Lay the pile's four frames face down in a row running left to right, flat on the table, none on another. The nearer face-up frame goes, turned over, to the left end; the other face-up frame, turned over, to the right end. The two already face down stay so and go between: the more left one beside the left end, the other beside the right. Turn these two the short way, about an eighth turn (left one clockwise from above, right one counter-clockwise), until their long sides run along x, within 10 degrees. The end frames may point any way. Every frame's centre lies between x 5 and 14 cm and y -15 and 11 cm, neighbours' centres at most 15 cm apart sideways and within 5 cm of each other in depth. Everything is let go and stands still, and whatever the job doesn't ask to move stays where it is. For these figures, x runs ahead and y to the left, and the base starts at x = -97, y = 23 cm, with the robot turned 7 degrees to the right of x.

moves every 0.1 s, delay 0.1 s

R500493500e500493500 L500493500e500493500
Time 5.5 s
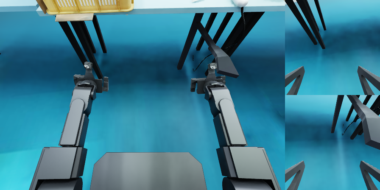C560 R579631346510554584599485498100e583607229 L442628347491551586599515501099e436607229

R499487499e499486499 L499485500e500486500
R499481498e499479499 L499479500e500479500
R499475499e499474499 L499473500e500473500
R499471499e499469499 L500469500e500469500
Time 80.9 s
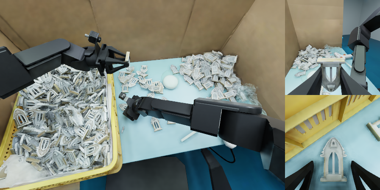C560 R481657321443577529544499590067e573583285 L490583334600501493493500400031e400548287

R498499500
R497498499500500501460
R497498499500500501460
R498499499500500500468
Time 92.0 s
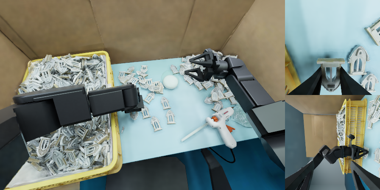C560 R548598341400501508501600500066e609585260 L490652315501600502599499515031e430574290

L497503499
hold
hold
hold
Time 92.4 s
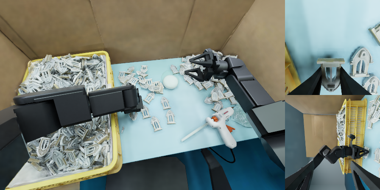C560 R548598341400501508501600500066e609585260 L489653315500600501599500516031e431574290

hold
L501503501500500502490
L502506501
L503508501500500502490
L500508500
L498505499
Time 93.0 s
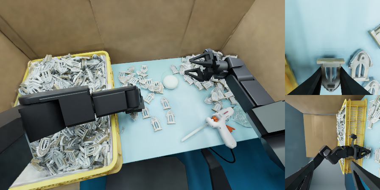C560 R548598341400501508501600500066e609585260 L490655315498600502599501516031e433575290

L498504499
L499505500
L499506500
L499506499
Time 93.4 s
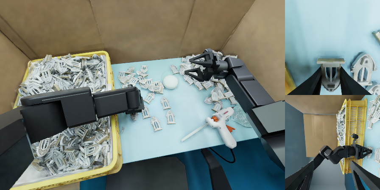C560 R548597341400501508501600500066e609585260 L490657315498600502599502516031e433576289

L499503499
hold
hold
hold
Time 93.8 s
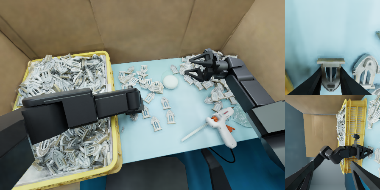C560 R548597341400501508501600500066e609585260 L490658315498600501599502516031e434577289

hold
L500499500500500501520
L500498500500500501520
L501492500500501501515
L503486501
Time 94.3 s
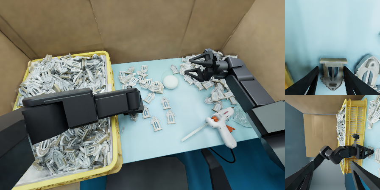C560 R548597341400501508501600500066e609585260 L489658315496600501598504517048e434576290

L504475502501503499500
L507463505501504498500
L511464514501511498500
L513473520501517499500
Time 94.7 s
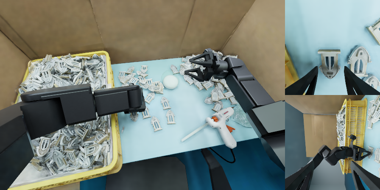C560 R548597341400501508501600500066e609585260 L493649316498600500600502510048e435571294

L513485522501520501500
L516492521501520500500
L516497521500519501525
L513497522500518502525
